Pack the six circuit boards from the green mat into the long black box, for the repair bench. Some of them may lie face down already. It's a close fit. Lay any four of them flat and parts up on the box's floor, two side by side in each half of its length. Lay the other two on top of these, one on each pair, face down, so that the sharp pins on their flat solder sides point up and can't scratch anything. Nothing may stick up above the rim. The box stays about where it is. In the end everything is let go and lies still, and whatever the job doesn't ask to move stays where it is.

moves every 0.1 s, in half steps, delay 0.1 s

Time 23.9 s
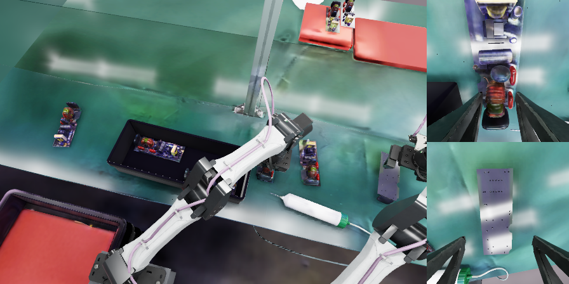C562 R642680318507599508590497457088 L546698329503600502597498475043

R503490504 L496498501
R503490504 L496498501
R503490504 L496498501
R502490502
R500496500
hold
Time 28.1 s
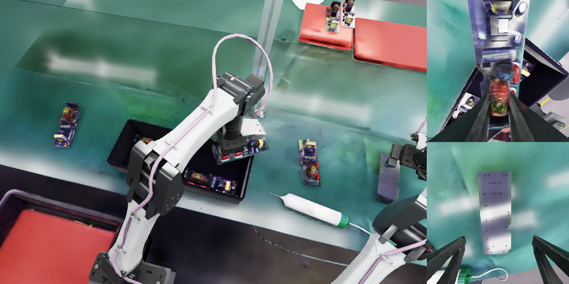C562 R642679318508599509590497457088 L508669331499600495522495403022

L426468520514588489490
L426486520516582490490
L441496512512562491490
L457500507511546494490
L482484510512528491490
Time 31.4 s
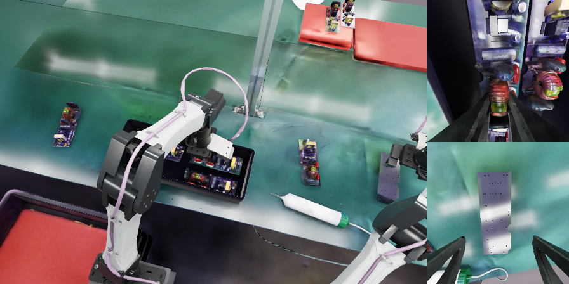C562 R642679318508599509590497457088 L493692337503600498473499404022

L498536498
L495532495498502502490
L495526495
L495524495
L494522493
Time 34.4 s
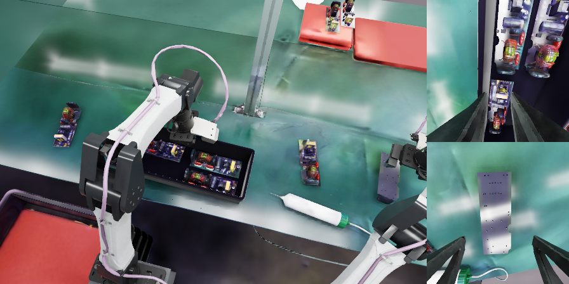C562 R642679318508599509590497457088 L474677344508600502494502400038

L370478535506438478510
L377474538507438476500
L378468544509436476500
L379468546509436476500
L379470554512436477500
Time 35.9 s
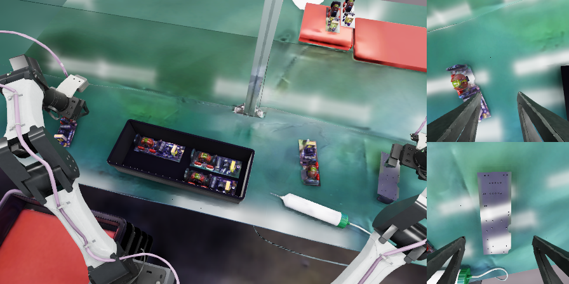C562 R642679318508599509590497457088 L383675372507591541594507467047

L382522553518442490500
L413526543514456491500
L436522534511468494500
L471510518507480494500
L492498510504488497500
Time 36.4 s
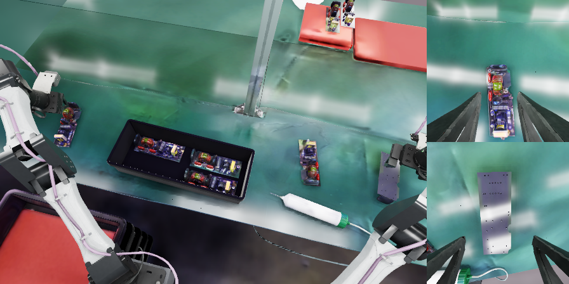C562 R642679318508599509590497457088 L364682380498587549600506493047

L503492504502492498500
L501484506504494499500
L500480508504496501500
L500478508504496501500
L500476508504496501500
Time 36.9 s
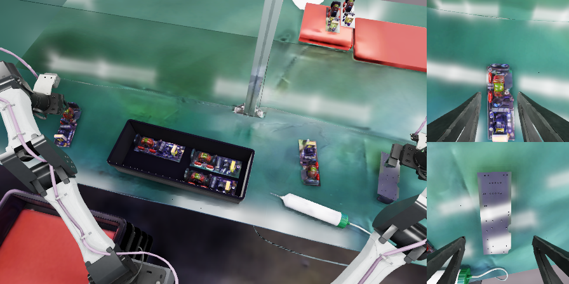C562 R642679318508599509590497457088 L365683379498587548600505495047

L501482506
L502492502
L504502497
L504502497
L502504500
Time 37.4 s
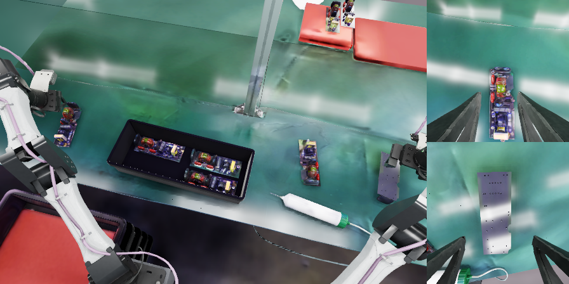C562 R642679318508599509590497457088 L364680380497587550600505497047

L502504500
hold
L500508500
L500510498
L500510500
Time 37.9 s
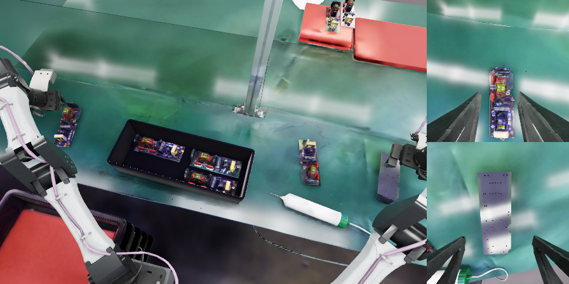C562 R642679318508599509590497457088 L364679380497586550600505497047

L502510500
R499512504500498502500 L500522502
R498524511 L498534502498498498500
R498536511499498504500 L499550504495498497500
R497546513499498506500 L496554509
R496554511497498507500 L496560509498498498500
R496568511496498509500 L497562507495498497500
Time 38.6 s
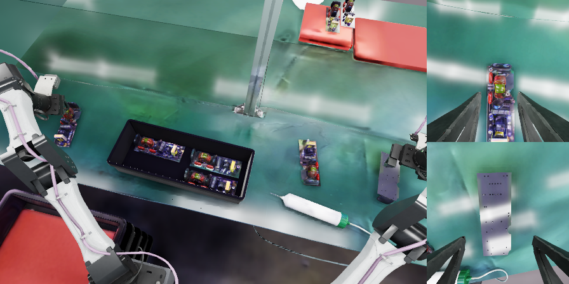C562 R643679319509599510590497457088 L364688379499588547600503498047

R493584508492498512500 L495548507
R493594506490498512500 L497538507
R493588506490498512500 L497524507500500500500
R493576506492498510500 L498518509
R493560506495498507500 L498510509
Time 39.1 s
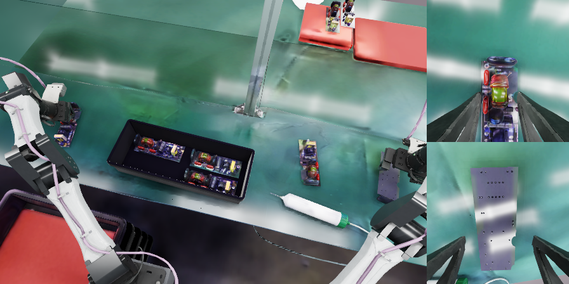C562 R643690319505600506590498457088 L364697379500590544600501498047

R493546506497498507500 L499512504
R493536506 L501510504
R495528507 L501504504
R495528507 L499496506
R495526507 L499496506
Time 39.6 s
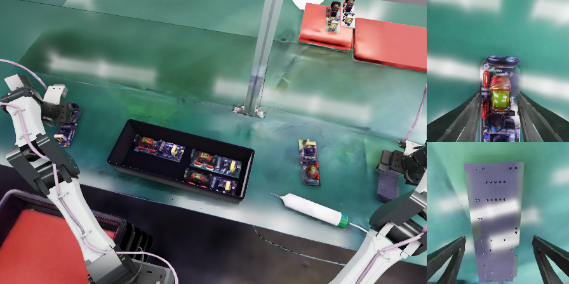C562 R643693319504600505590499457088 L364699379500590544600501498047

R495526507 L499496506
R495526507 L501496504
R493526506 L501498504
R492520502 L502496502
R495508503 L500492502
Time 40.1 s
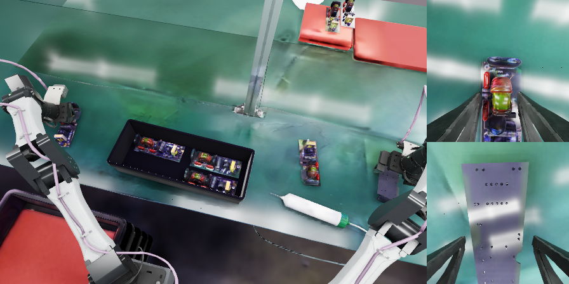C562 R642696320502600505590500457088 L364699380500590544600501498047

L500492502
L502492502
L502492502
L500494502
L500492502
L500492502
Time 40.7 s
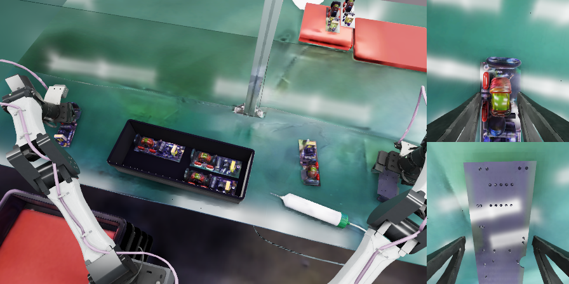C562 R642696320502600505590501457088 L364699380500590544600501498047

L500492500
L500486500
L502480502
L500478502
L500478502
L500478502
L502484500
L502486500
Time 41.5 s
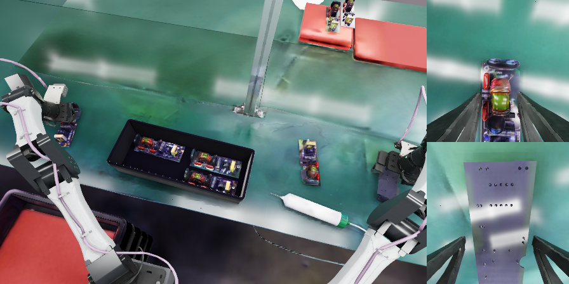C562 R642696320502600505591501457088 L364698380500590545600501498047

L500488500
L500488500
L498490500
L498494500
L500494500
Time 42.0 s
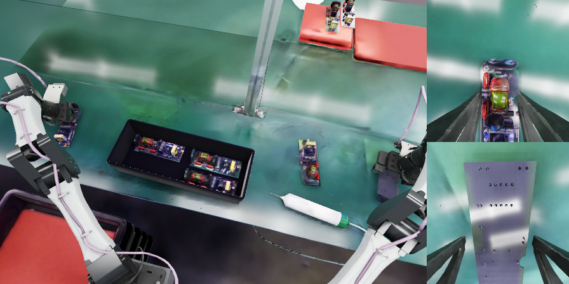C562 R642696320502600505591501457088 L364698380500590544600501498047

L498494500
L498496500
L498496500
L498496500
hold
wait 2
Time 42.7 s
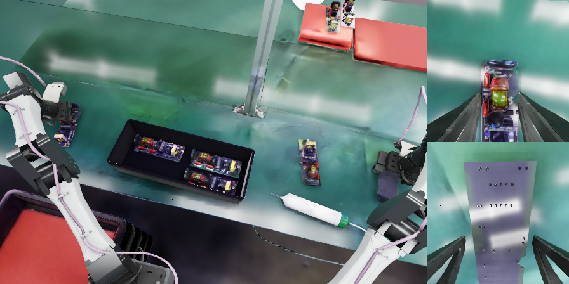C562 R642696320502600505591501457088 L364696380500589545600501498047

hold
hold
R500500500500500498460 L500506500
R502500498500500498460 L498508502
R500500498500500500460 L500512502
R498498500500500500460 L500514502
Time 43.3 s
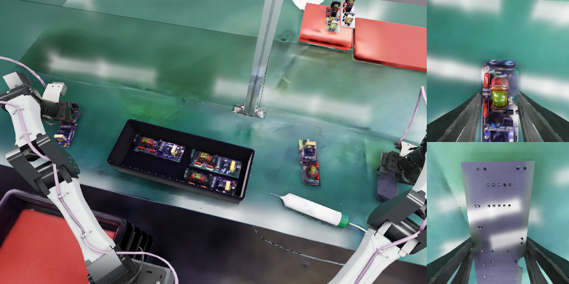C562 R642696320502600505591500457062 L364696380500589545600501498047

R498498500500500500460 L500514502
R500498500500500500460 L500514500
R500498500 L500512500498500500460
R498498500 L500512500498500498460
L500510500498500498472
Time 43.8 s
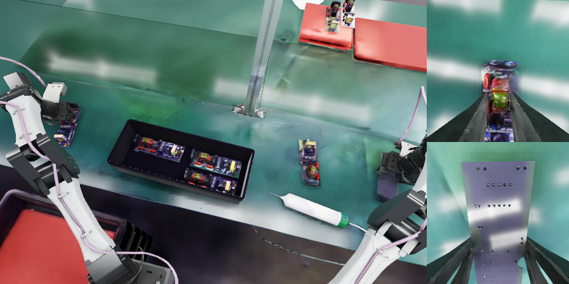C562 R642696320502600505591500457062 L364697380500589545600501498022

L500510500500500500478
L500522500498500498478
L502528498496500499478
R498472498502500500490 L500490500500500500490
R495444497504498497490 L502472498502500502490
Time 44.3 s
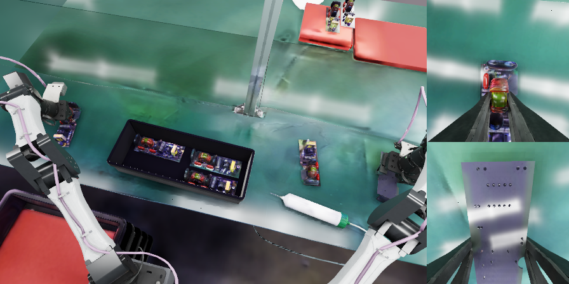C562 R642696320502600505591500457062 L364696380499589545600502498022

R475410497505490497490 L505440495504494501490
R455378499507482494490 L507410492505490503490
R422364506509468494490 L523382485505478503490
R395370516509456494490 L539364480507468503490
R373392516509448496490 L559362469507460503490
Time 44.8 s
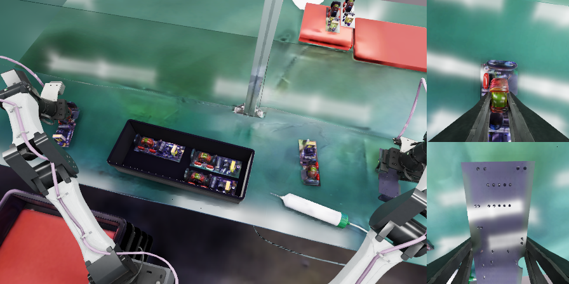C562 R631682319501600504595500469062 L368691376498591541600499506022

R366416516510446498490 L564366472511456506490
R368430511510446498490 L565382468512452508490
R374430512512448498490 L562398463512448508490
R375436516516448497490 L560416457512444508490
R369444519518446496490 L562426452512442508490
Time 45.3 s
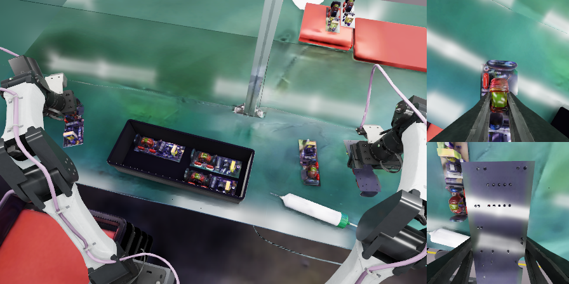C562 R602670319499600505600501504062 L384673367488591539595500531022

R362460517516444499490 L567442449511438506490
R359470517516444501490 L571452446512436508490
R359478517515444501490 L573464440511434506490
R358480515515446503490 L572472436509434506490
R358480515515446503490 L572474434509432506490
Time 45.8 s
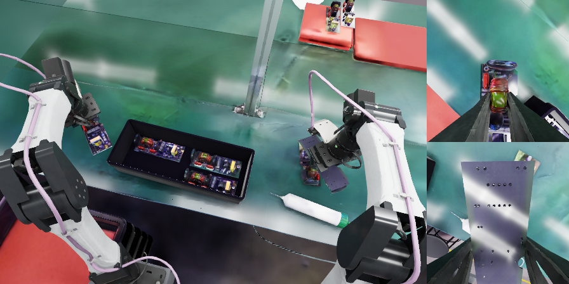C562 R572667320496600507591501541062 L403669356476592532581501559022

R356478514515446505490 L569476430510432508490
R356478514513446505490 L572480424508432507490
R356478514514446507490 L571486418506432507490
R355480512512446508490 L570492416504432507490
R355482512510446508490 L570498414502432508490
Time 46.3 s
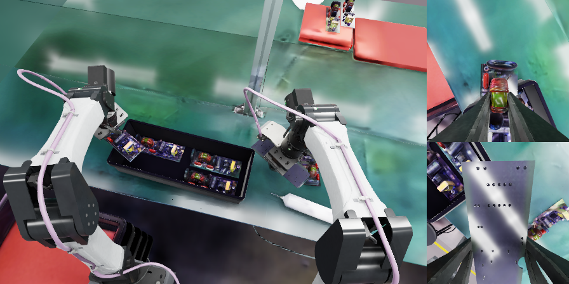C562 R542667320492599507569501572062 L423668346466591524557499582022

R354484514510446508490 L566502415499436506490
R351492519508446509490 L562504415500438508490
R356504514504448507490 L542502430500454508490
R361512511500450508490 L525500444498466511490
R392508510499462506490 L499498455496478511490
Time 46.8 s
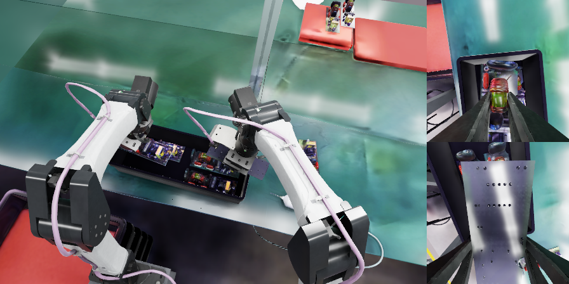C562 R512666321486599508539498592062 L440670337462591516533497594022

R421502512501472506490 L485494466494486511490
R459498511501486506490 L477494470494490511490
R483496508499492504490 L478494472494494511490
R494498509 L478494474494496511490
R494498509 L479494476492498512490
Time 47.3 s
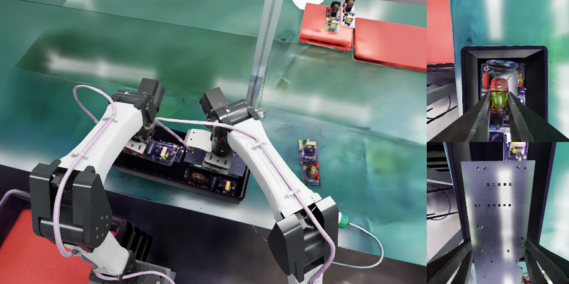C562 R502667321484599506527498596062 L440670336461591514528497596022

R494500511 L483494477494498511490
R496500509 L488492484497500507490
R496500509 L492492489
R499500506 L495492497
R501498504 L500496502
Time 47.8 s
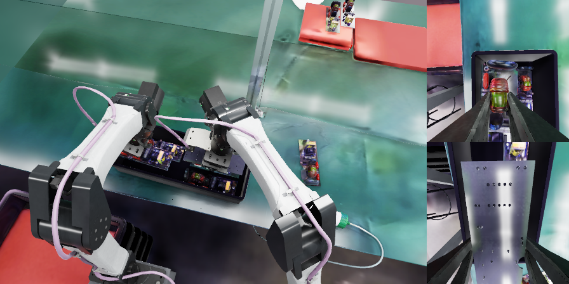C562 R501667322483598506526499597062 L438669333457589512527501596022

hold
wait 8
R495518507504502501490 L501520504498498500490
R493534516509502502490 L502538508496498501490
R495566513506502501490 L501570506492496502490
R496582511508502500490 L498600502486496503490
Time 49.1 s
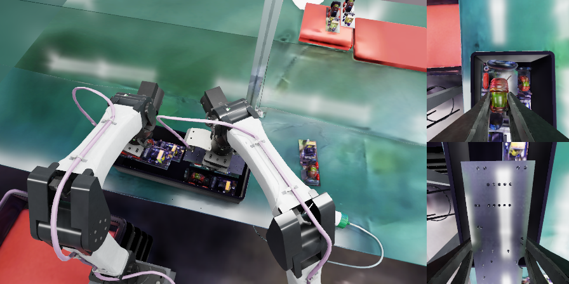C562 R501672322483598505526500597062 L438672334457589512527500596022

R496582509508502500490 L497610496486496503490
R496576509508502500490 L497604496492496502490
R497556513508502500490 L498582498
R499546513508502500490 L498566500500496500490
R502540508 L498550502
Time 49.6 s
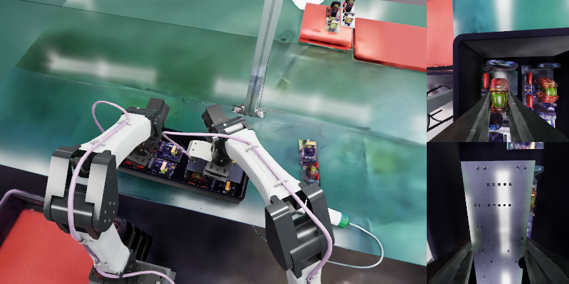C562 R501685322482598506526499597062 L438689332455589505527508596022

R502540502 L498544500
R504534499500502498490 L497536495496496501490
R504528497 L496532491494496501490
R504522497 L496526491494496501490
R503518495 L496522491494496501490
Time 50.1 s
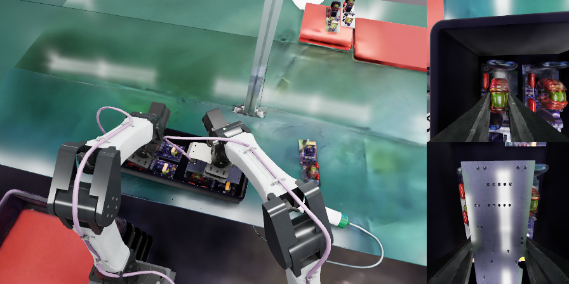C562 R501689322482598506526498597062 L438693332456589506527507596022

R503516495 L496518491496496501490
R505516495 L496518491494496501490
R505516493 L496518491494496501490
R505514493 L496518489494496501490
R505512493 L496514491
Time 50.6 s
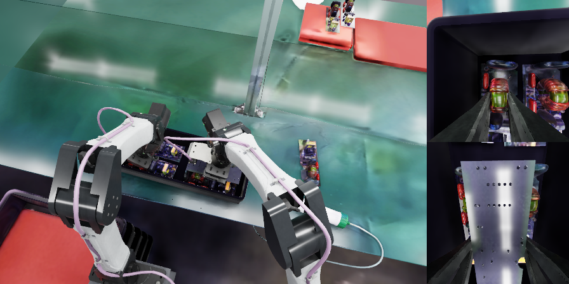C562 R501690323481598507526498596062 L438694332455589505527508596022

R507510492 L496508493
R504502497 L497504496
R504502497 L497502496
R504500497 L497502496
R504502497
R504500497 L497502496
R501502496
R501500496
hold
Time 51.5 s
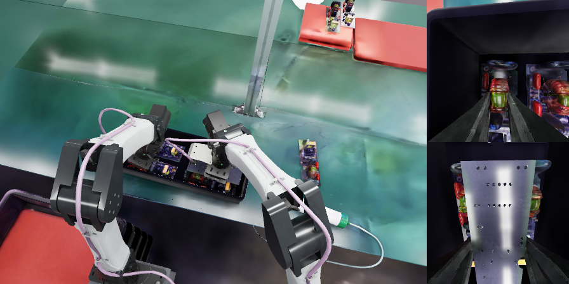C562 R502691323482598508527498596062 L438695332455589504526509596022

hold
hold
hold
R502500498498500498514 L498502498500500500514
R502500498498500498511 L498502498500500500509
R502500498498500498510 L498500498500500500507
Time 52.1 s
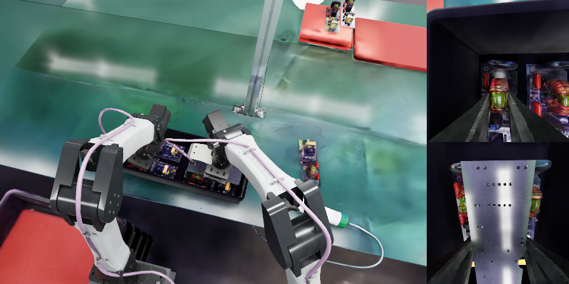C562 R502691322483598506527498596073 L437696330455589502525510596032

R496498503 L506496507
R495498505 L508494507
R495500505 L508494507
R495500505 L508494507
R498488500 L506480501498502500500
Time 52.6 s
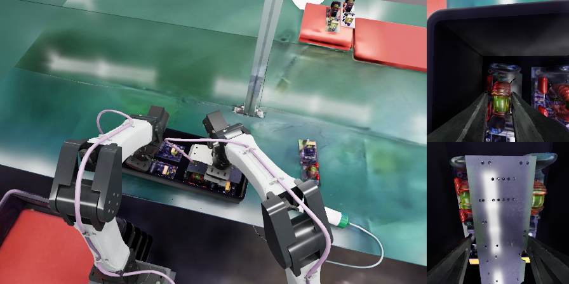C562 R503691322484599506527499596073 L436696330455589502524510597030

R499478496498500500500 L503464493496502499500
R501454496498502500500 L511432494497504495500
R504432497500504500500 L519408494499506488500
R523426503503516504500 L544398497508514470500
R544422507505528505500 L569404500514522452500
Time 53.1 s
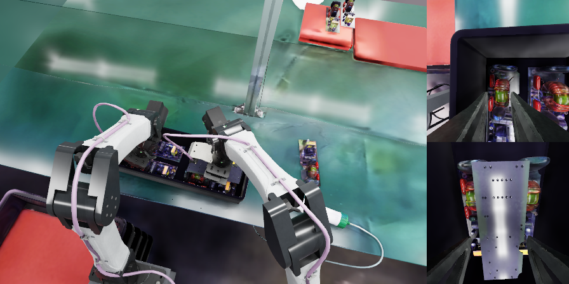C562 R503686322485599504528501596073 L437686331458590503525508596030

R575426509508542507476 L594426491515532436500
R599426514512554508476 L611444491517538427500
R613438511512560508487 L618454488518542421540
R613450511512562508500 L620460487520542418540
R609462514513560505500 L623456491524544417539
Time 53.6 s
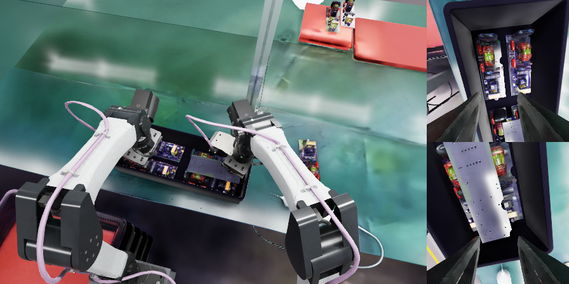C562 R521677321485599508557502582049 L453674328496598517541486590069

R608468516513560505500 L622448495526542417519
R608472518515560505500 L618440500529542416510
R608474520517560505500 L619436502531542416500
R610474520517560503500 L618432500533542413500
R610474520519560502500 L618426500535542413500
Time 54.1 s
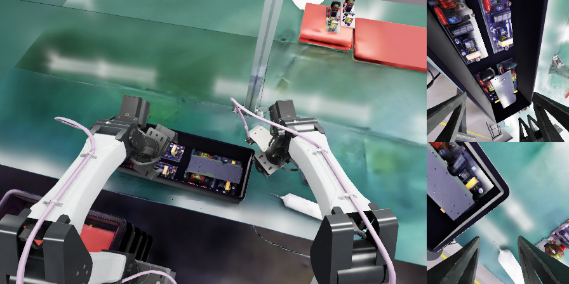C562 R543677322488598513584503554049 L471669325542588523545458579087

R613476521518560500500 L615418501539540412500
R612478519520560500500 L613410501541540412500
R615486521520560498500 L611404501543540411500
R615494521520560498500 L611396501543542411500
R613500521520558496500 L605400494542540416500
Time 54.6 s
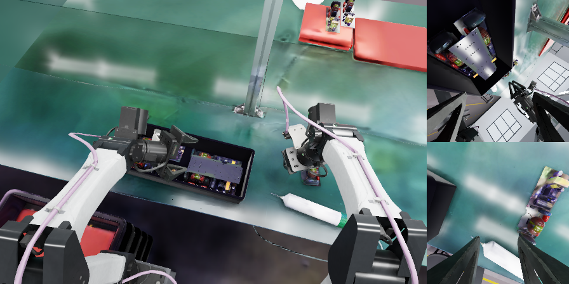C562 R565678323494598519598502518049 L488662324580556523531430565087

R608504520518556496500 L603402485538542418500
R585506517515542495500 L580428481530536437500
R564508513511530496500 L559448481521530453500
R537508511507516496500 L534456487518522468500
R520508510507508496500 L522460487516518478500
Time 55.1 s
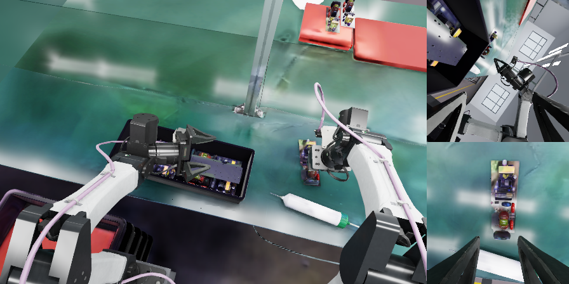C562 R580679323501597524600501492049 L501657322595527516514418556087

R513504512507504496500 L514462489515514483500
R510502510507504496500 L512470487514514487500
R510500510507502496500 L511474485512514489500
R510500510507502496500 L511478485510514490500
R510498508505502497500 L509482486509512492500
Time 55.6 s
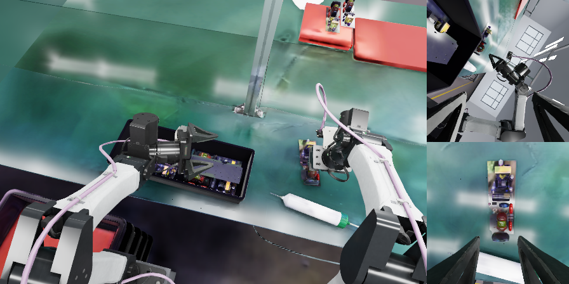C562 R580680324501597525600501491049 L502654322597522514512416552087

R508496507 L506486491507508494500
R505496505 L503494493504504497500
R502496502
hold
hold
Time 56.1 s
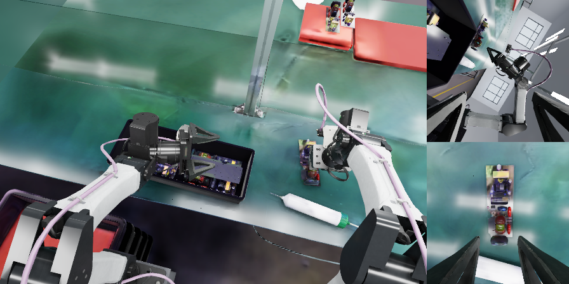C562 R581680325502596527600500490049 L502652321598519511511414549087

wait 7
R503512505502500500500
R504524511504498497500
R507548513
R505566515
R504572511
R504572509
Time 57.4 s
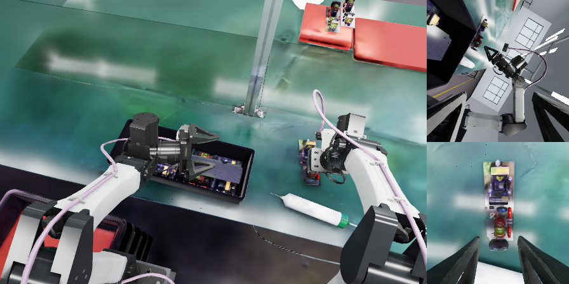C562 R581687324503596527599500490049 L502652321598519511511414549087

R504558509500498500500
R505546513
R502536512
R499532506
R499526504
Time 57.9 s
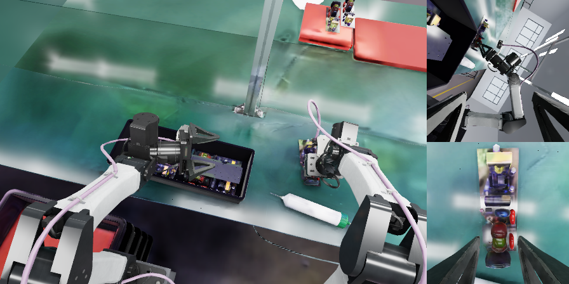C562 R582694325503596528599500490049 L502652321597520511512414550087

R499520504
R499518506
R499520504
R498520502
R498516502
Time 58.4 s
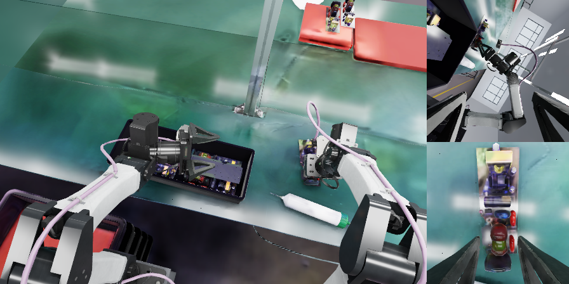C562 R582696325503596528599500490049 L502652321597519511511414550087

R498508502
hold
hold
hold
hold
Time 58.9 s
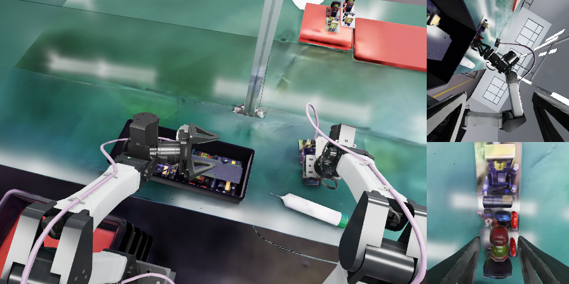C562 R582697325503596527600500490049 L502652321597519511511414550087

R498500500498500500460
R500500500498500500460
R500498500500500500470
R500498500500500500480
R498498500500500500480
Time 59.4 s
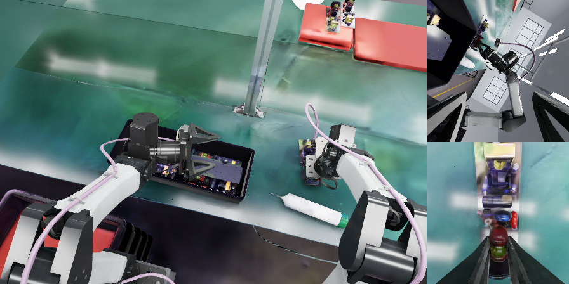C562 R582697325503596527600499491021 L502652321597519511511414550087

R500498500500500500479
R497472495496502503490
R494444489495504505490
R480414500505512515490
R471388516521520522490
R451382531538534537490
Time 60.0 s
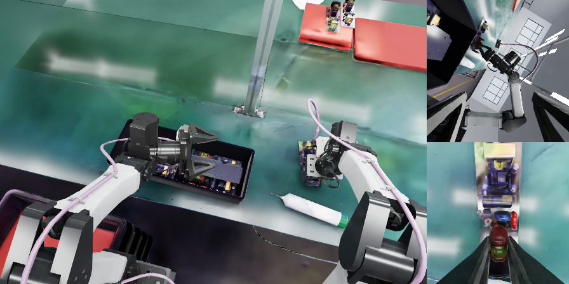C562 R580693323499597522599504488021 L502652321597519511511414550087

R435380542551542549490
R423394541554546560490
R415412532549544569490
R408418528545540576490
R404408530543536579490
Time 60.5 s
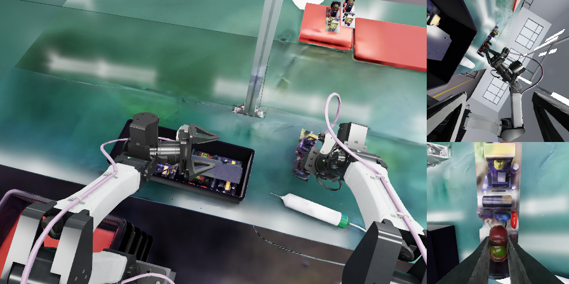C562 R569682324480588544586538465021 L502652321597519511511414550087

R402394529542530581490
R399382527542524583490
R400378519536516586490
R398376509533510589490
R397374497525502591490
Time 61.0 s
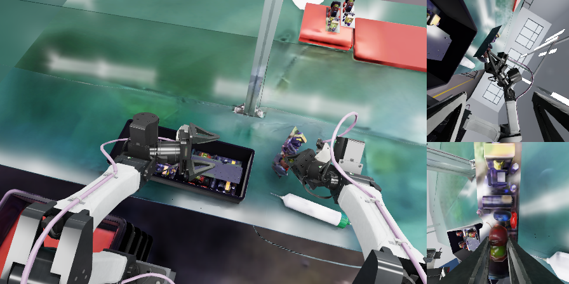C562 R553673323453566559549575455021 L502652321597519511511414550087

R395372487521494592490
R395368475515484589490
R395368465512478587490
R398370454507470580490
R401376445503466575490
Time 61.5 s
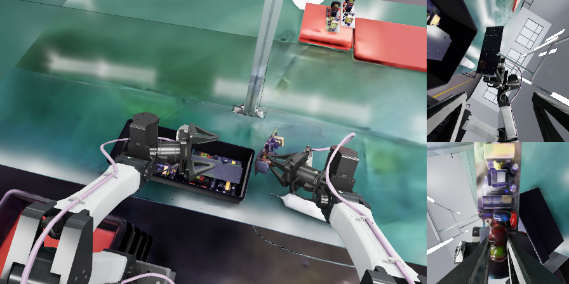C562 R535662318427537557505587451021 L502652321597519511511414550087

R407392458506468558490
R412408469509470545490
R429428484514478528490
R447446493517484515490
R471462496516490507490
